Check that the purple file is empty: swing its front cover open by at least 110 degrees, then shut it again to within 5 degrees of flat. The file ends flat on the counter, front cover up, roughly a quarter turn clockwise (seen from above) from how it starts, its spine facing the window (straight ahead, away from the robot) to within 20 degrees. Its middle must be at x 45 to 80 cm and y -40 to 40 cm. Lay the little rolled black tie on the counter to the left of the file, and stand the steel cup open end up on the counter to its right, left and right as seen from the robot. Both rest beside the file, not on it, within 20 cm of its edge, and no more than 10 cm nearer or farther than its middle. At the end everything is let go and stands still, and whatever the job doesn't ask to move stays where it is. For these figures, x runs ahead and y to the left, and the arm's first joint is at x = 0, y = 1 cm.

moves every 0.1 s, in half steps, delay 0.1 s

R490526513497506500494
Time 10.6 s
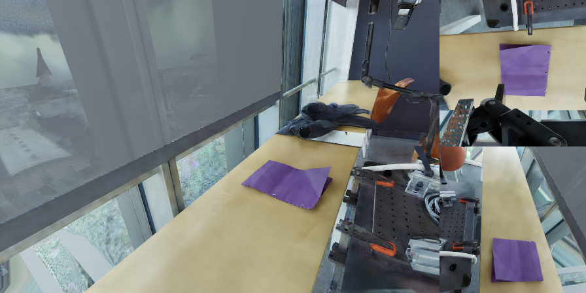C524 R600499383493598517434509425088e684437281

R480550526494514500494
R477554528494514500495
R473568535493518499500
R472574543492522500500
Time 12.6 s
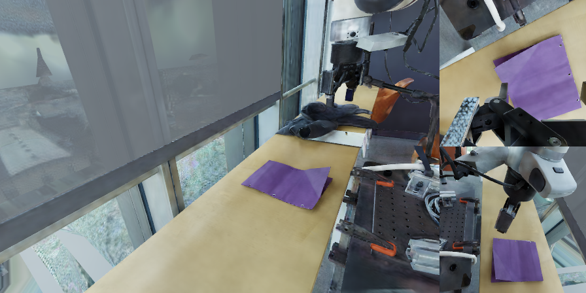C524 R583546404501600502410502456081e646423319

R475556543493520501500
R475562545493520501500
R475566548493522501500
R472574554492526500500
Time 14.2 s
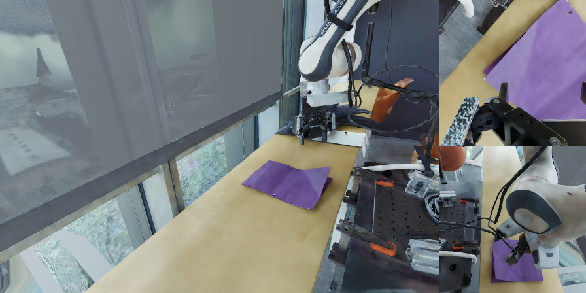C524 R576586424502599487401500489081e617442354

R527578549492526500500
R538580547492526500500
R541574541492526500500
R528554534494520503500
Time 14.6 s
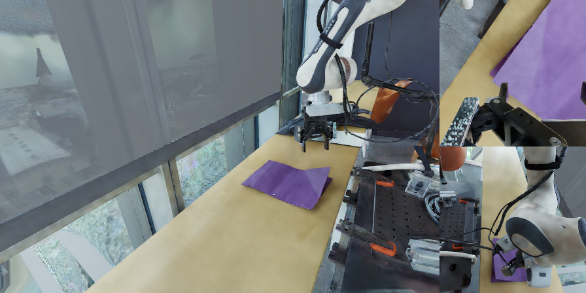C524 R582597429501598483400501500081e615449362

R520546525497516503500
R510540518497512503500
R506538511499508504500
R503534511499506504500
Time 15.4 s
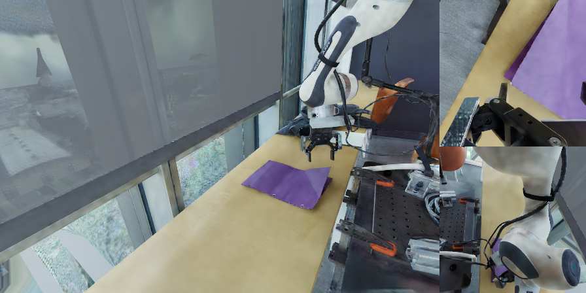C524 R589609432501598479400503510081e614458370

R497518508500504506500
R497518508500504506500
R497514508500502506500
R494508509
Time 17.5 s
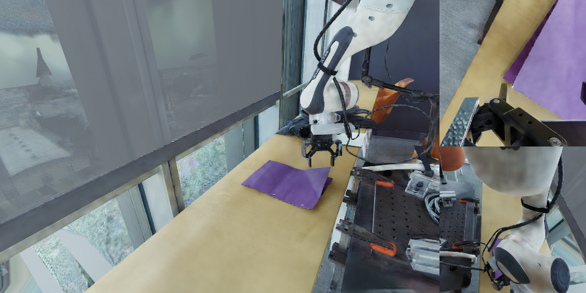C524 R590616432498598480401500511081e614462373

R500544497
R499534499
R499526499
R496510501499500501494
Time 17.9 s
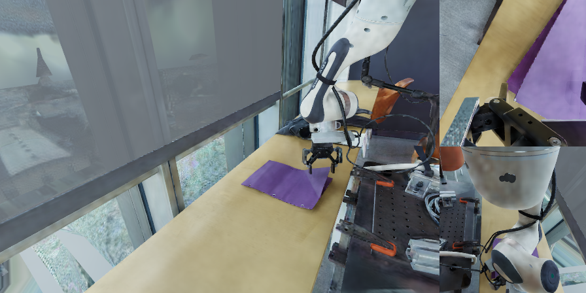C524 R590623431498598479401501511081e613467375

R494496503499500501494
R493476504500500500476
R492460503499500501481
R483442500497500500465
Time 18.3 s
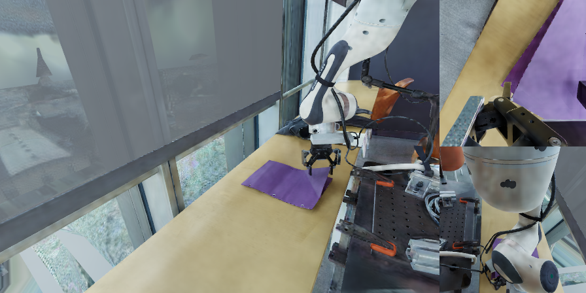C524 R590624432498598480401500511071e613467376

R475428497497500500474
R460424494496502499468
R452428492497502497479
R455444489496502496472
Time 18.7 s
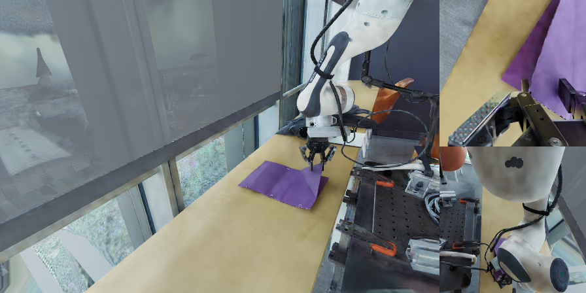C524 R585617435496598481401498511032e613464374

R466460486497502494482
R480472486496502493485
R493480487496502493494
R503484489496502493491
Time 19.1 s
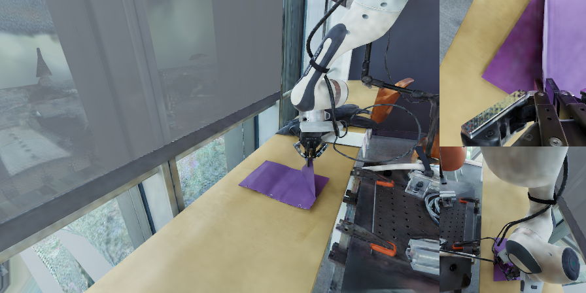C524 R578612434495598481401497511009e612462372

R507484490496502493491
R510486490496502493492
R510486490496502493500
R510486490496502493500
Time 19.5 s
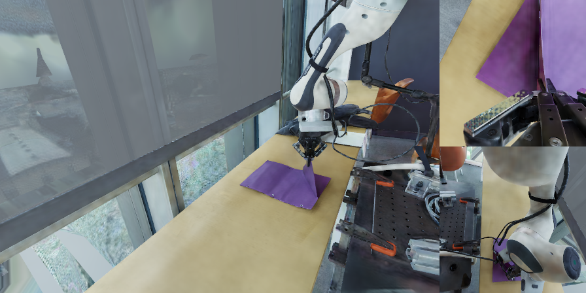C524 R578612434495598481401497511002e612462371

R510486493497502494500
R508488494499500493498
R507492496
R504496496
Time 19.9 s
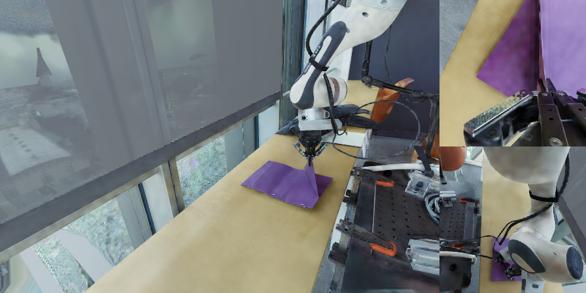C524 R579611433497598479401500512002e612462371

hold
R503492497
R503484497
R503484497
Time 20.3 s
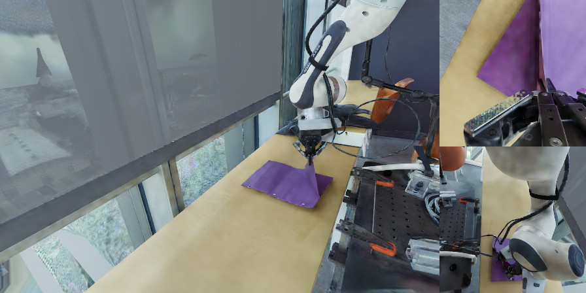C524 R579610433498598479401501512002e611461370

R503486497
R503492497
R501498496
R501500496
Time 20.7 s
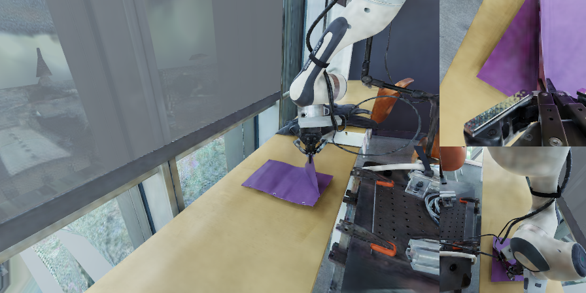C524 R579608434498598479401501512002e612460370

hold
hold
hold
hold
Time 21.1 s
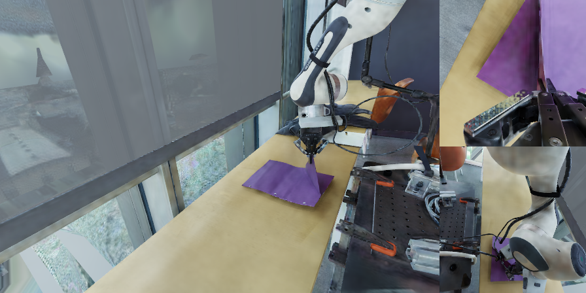C524 R579608433499598479401501512002e612459369

hold
R491476486511504500498
R484450470521508499498
R472422452534510494498
R462400434540512491498
R456396420545510491498
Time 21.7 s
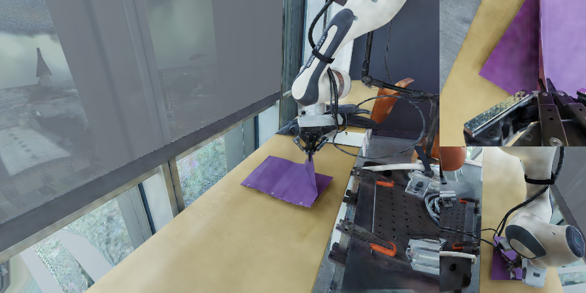C524 R576602430500599489401502515002e610453362

R453402411548508491498
R452412407549504490498
R450420408549502490498
R447432417545498491498
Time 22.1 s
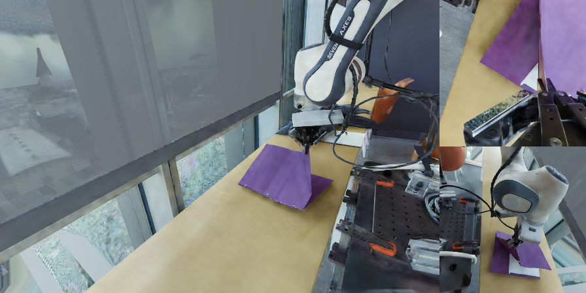C524 R568588419508599514402505519002e607441342

R445442428540494491498
R449452444535494493498
R446458455532492490498
R442460459532490487498
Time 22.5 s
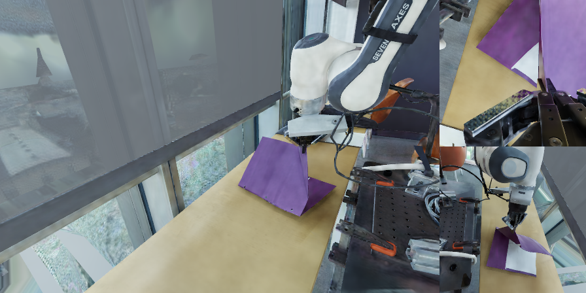C524 R560580405513593534402507517002e604437324

R443464466531490486498
R435468469532488482498
R428470471534486477498
R428472482532488476498
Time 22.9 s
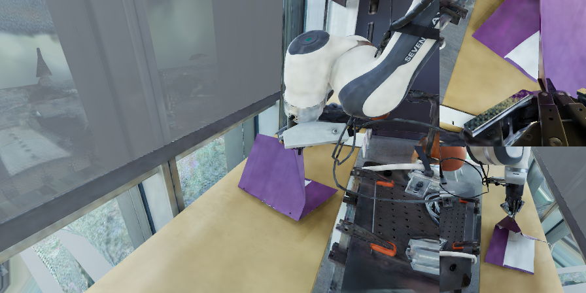C524 R553576395516587546402511513002e603437312

R419474482534486474498
R412478480535484473498
R418482486531486474498
R412490478531484472498
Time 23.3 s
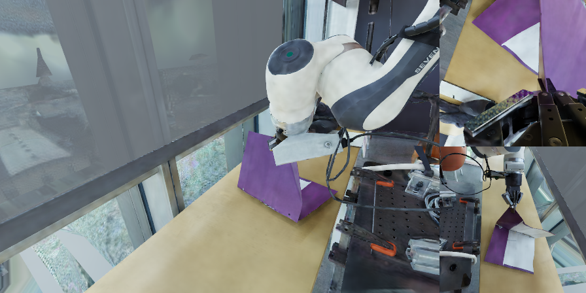C524 R544572388522578558403521509002e599441301

R408498473531484469498
R418502480527486473498
R412510475528484469498
R411518471527484465498
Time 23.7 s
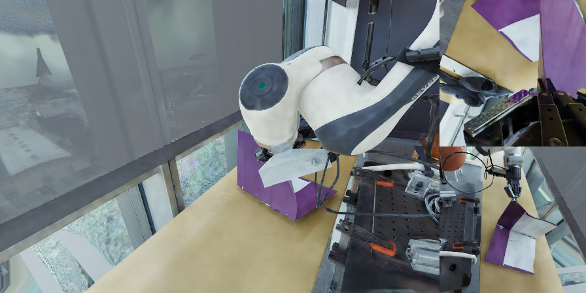C524 R535571382527567569406532506002e593448293

R422518476523486469498
R419528471521486465498
R418536466523486460498
R431534473517488466498
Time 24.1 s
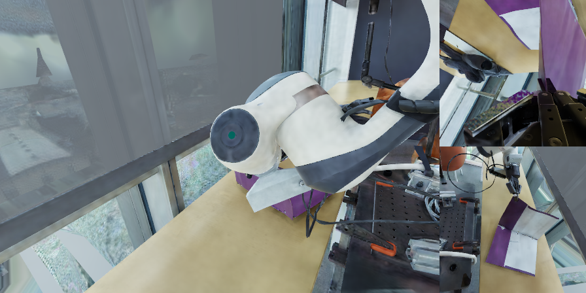C524 R526572377532554578411544505002e586458287

R431546471515490465498
R436552473514492463498
R439554473513494465498
R450552479507496473498
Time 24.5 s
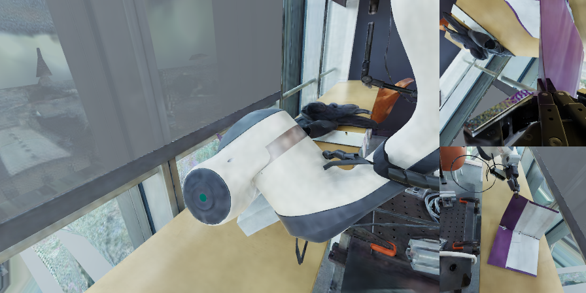C524 R519574373534540585418556506002e581470282

R459556482504500476498
R467554485501502476498
R470554485500502477498
R473554485499502479498
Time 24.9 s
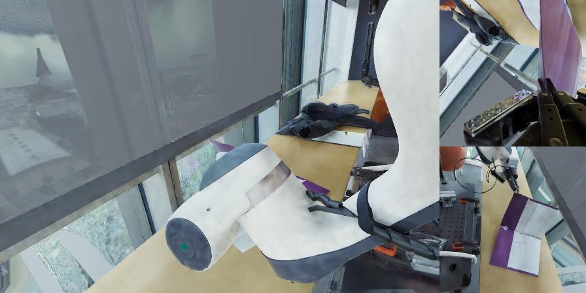C524 R514577371535531588423563509002e577480280

R477552483497502480498
R480552483496504482498
R483552483496504482498
R483554483494504483498
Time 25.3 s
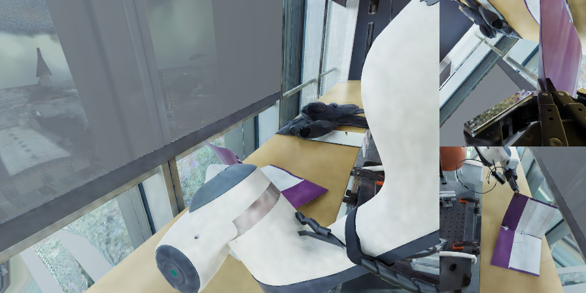C524 R511578369536525590426567511002e575487280

R487552487493504484498
R491550489490504487498
R496546490490504490498
R500542492490504490498
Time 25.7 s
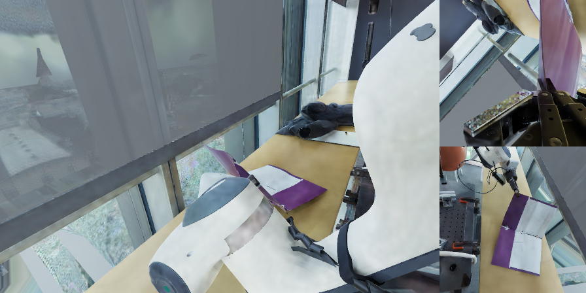C524 R509580369537522590428569512002e574491281

R501540490490506490498
R504540490489506492498
R500536492490504493498
R496524496493502496498
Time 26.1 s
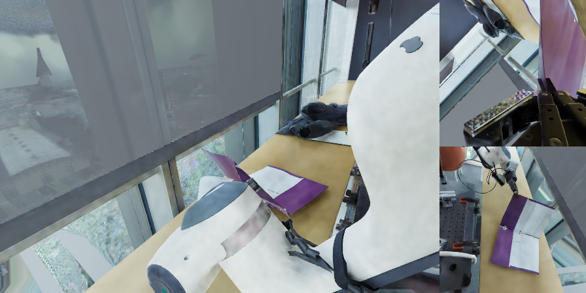C524 R509583368539523589431571512002e574493282

R496512496
R497504497
hold
hold
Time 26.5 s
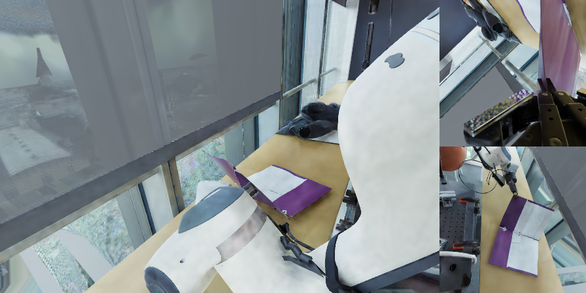C524 R508585368540525588432572510002e573495283

hold
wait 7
R513484510496502510498
R523470520489502520498
R531458531480506531498
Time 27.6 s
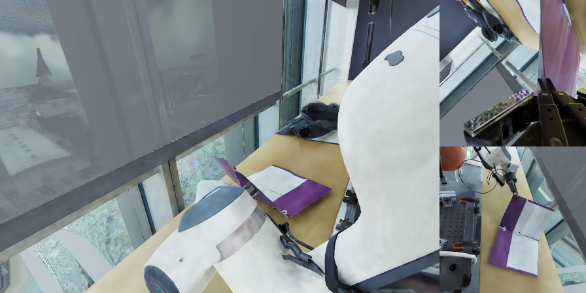C524 R509585368540526588431572510002e573493283

R540446539473508541498
R548444539470512547498
R554450537469516548498
R557460531469520548498
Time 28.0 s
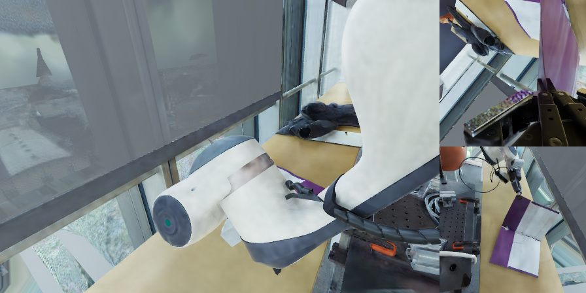C524 R512578375538540583420560507002e576478286

R555470530470522550498
R551478528470524550498
R547484527470524550498
R545490522473526550498
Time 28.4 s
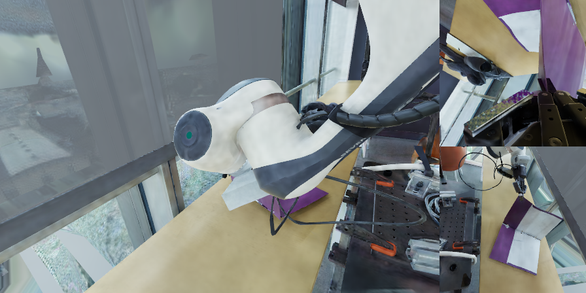C524 R519573381536559572410542510002e582462292

R542492520475530548498
R542498514478532548498
R537502511479534547498
R535508507480534545498
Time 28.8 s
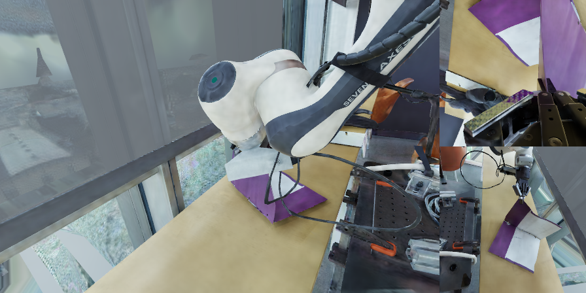C524 R525572385531574560405523520002e587452299

R533510504482536544498
R530514498482538544498
R527516496483538542498
R524520490483540542498
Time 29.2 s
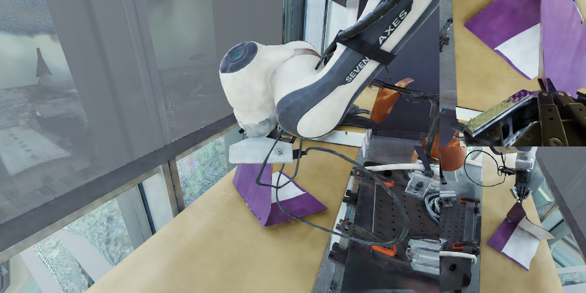C524 R530575386525584548407507536002e591447304

R520524486485540541498
R515528479483542540498
R510532473483542540498
R504534467485544538498
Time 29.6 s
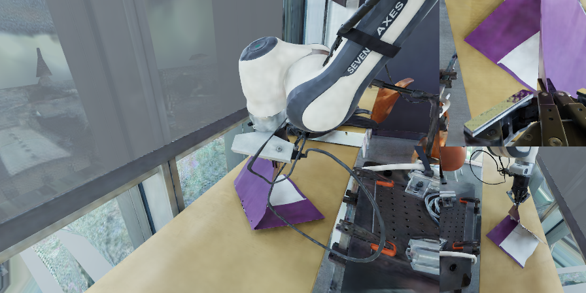C524 R533580384518591536416495554002e594444308

R500536466485544538498
R494538463486546537498
R491538460486546537498
R486538460486546534498
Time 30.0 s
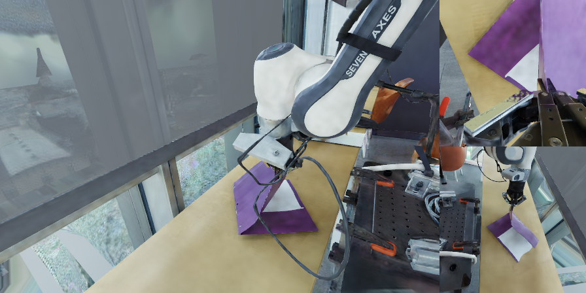C524 R533586378509596526431487571002e594443311

R483540458486548534498
R476540459487548533498
R473542459487548533498
R467550459490550530498
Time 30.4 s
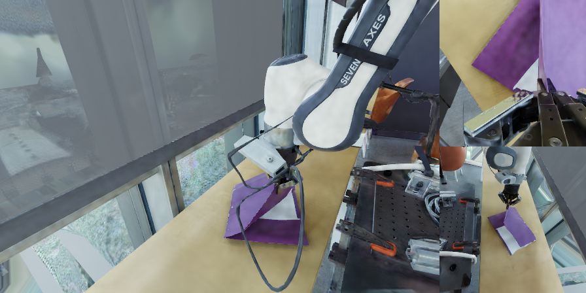C524 R530593370498599516451485586002e593444314

R465558462490550527498
R473548479496538518498
R472548486499534516498
R467544493499532516498
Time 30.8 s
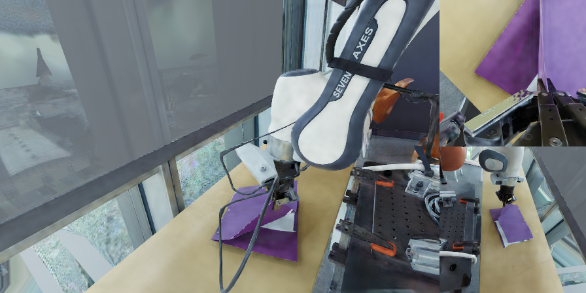C524 R526599361490599511472486595002e591447317

R463544494497532514498
R467540499499528513498
R467534504499526510498
R470530507497524508498
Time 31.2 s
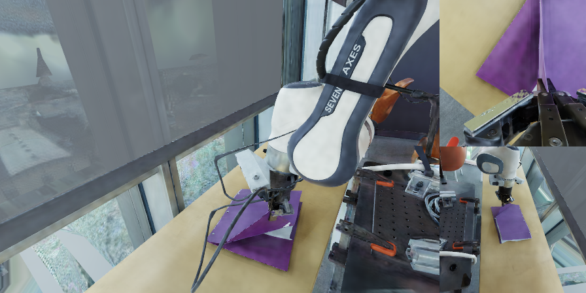C524 R522604357485598510484488598002e588450318

R472524509497522508498
R475522511499520507498
R476522513499520507498
R479522513499520507498
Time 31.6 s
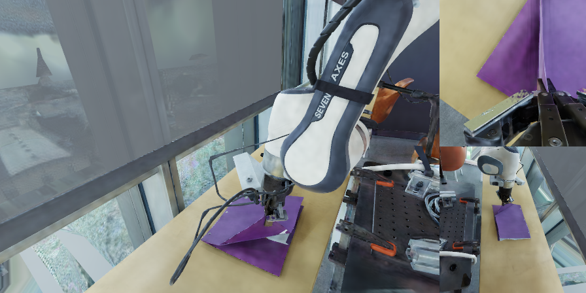C524 R519606355484598508493491599002e586452319

R479522510497520506498
R483520514499516504498
R489516517501512504498
R493516518503508503498
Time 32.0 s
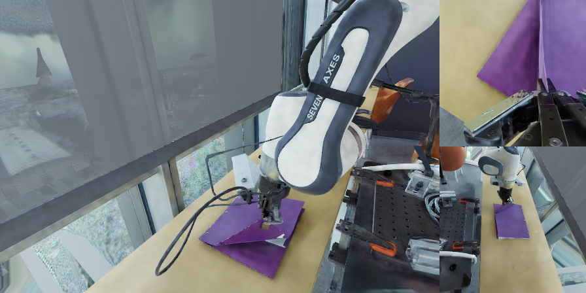C524 R517607354482598506498493600002e585454320

R496514518503508503498
R496512518504508501498
R496512518504506501498
R496512516504506501498
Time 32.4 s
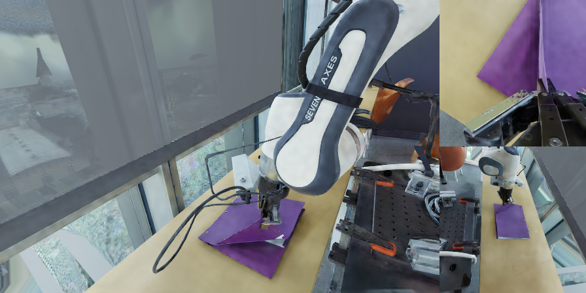C524 R517608355482598507500493600002e584454320

R499510513
R499506510
R500500506
R500498503
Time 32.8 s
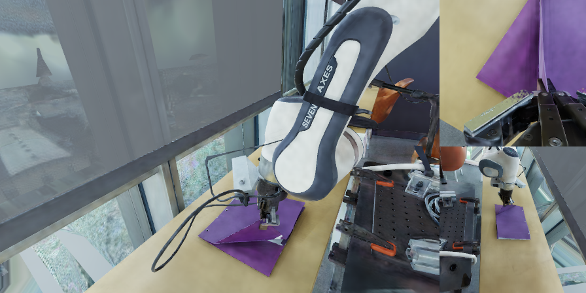C524 R516610356481598508502492600002e583456320

R501496501
R503496500
R501496499
R501496499
R503496497
R501496496
R501496496
R501496496
R501502479499498499516
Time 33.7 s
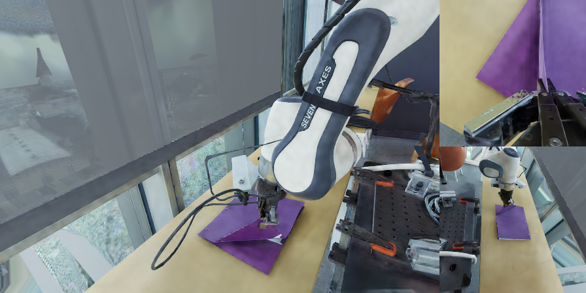C524 R516610357481598509503491600002e583456320

R503506460499498499516
R504518448499498499532
R507528442499500499522
R507524448499502499533
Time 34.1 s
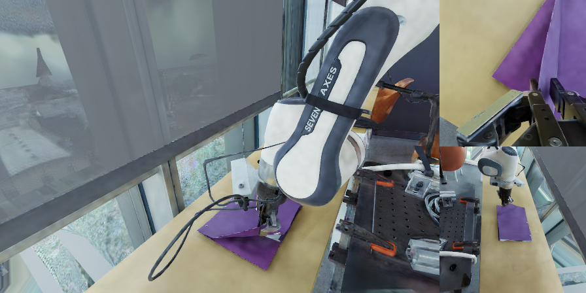C524 R516610352482598508501492600021e583456318

R507518459500502500528
R517472480499492499512
R527426499499482496500
R558394521497474492495
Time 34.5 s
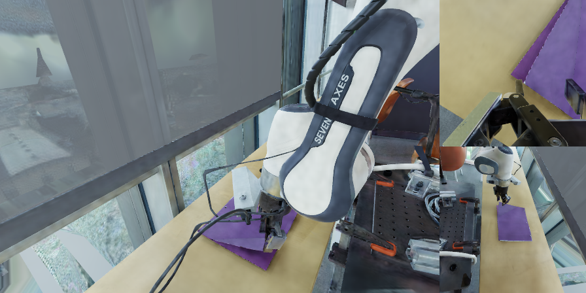C524 R516611347482598508500492600048e583456315

R586374532494466489500
R605388534493466487500
R612408529491468489500
R610428525491470489500
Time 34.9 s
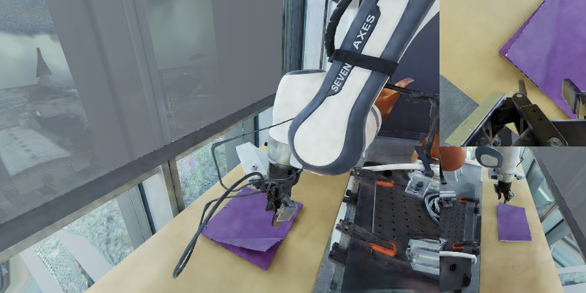C524 R524596353485599505488493599045e593445316

R585452514493476490500
R582460517494476492500
R584462521494474492500
R592462529494472492500
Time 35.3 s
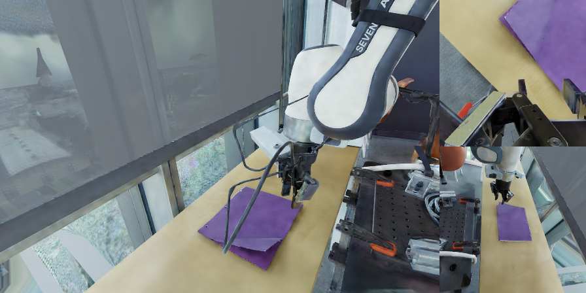C524 R536589357489599502478496598045e603437318

R575466524496478493500
R578464527494478494500
R582464528493474493500
R591464534494472492500
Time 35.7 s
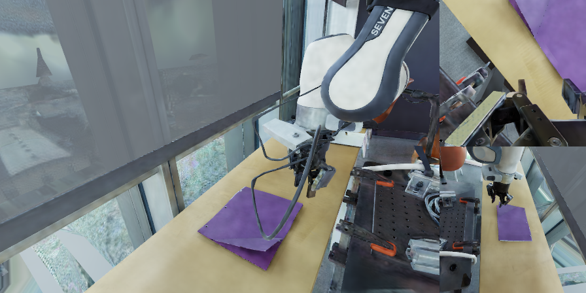C524 R546586361492600499470498595045e610433321

R574468528494478494500
R576468528494478494500
R579468528494476494500
R591466534496472493500
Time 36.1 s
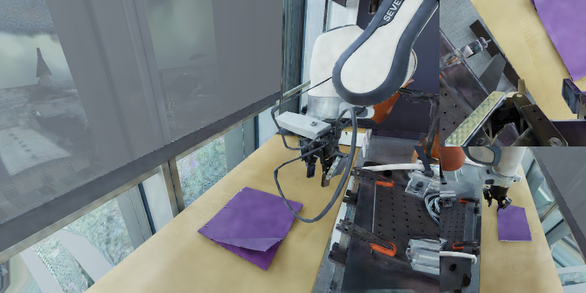C524 R556583366496600497462501592045e617430323

R574470528496478496500
R576470528496478496500
R579470528496476496500
R589470535496472493500
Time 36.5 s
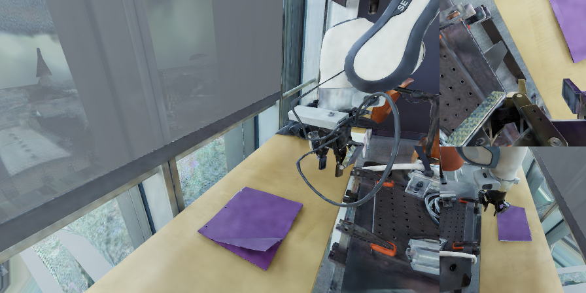C524 R567580371500600495454504589045e625427325

R574474528496478496500
R575474529496478496500
R581474532496476496500
R589474538497472494500
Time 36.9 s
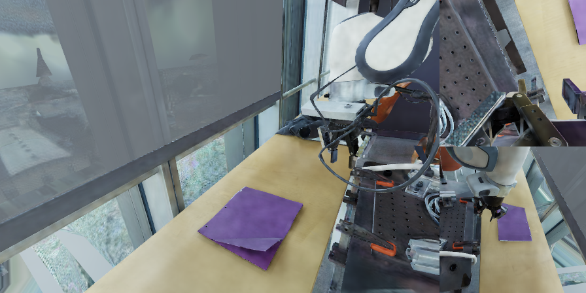C524 R577578376503600494446507584045e631426327

R574478531496478496500
R575480532496478496500
R581482535497476494500
R591484542497474494500
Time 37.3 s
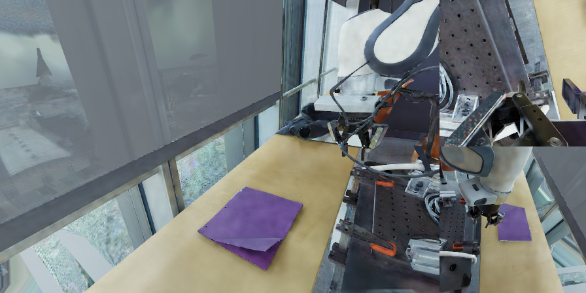C524 R588576381507599492439510579045e637425328

R574484534499478496500
R576490534497478494500
R579494537497476494500
R591500542496472493500
